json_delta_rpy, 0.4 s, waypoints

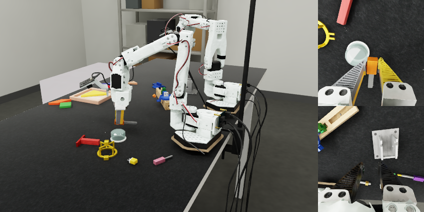R 157 -238 113, 2 0 -100, 11 -99 0, 15. L 183 149 43, 6 2 -100, 62 -79 3, 13. Camera -224 738 340, 42 -84 -35, -89 -45 0

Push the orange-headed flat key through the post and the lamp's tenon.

{"right": {"position": {"x": 0.3, "y": 0.2, "z": 0.2}, "grip": 0.13}, "left": {"position": {"x": 18.8, "y": -92.4, "z": -5.4}, "rotation": {"roll": 0.2, "pitch": 0.5, "yaw": -25.1}, "grip": 0.00}}
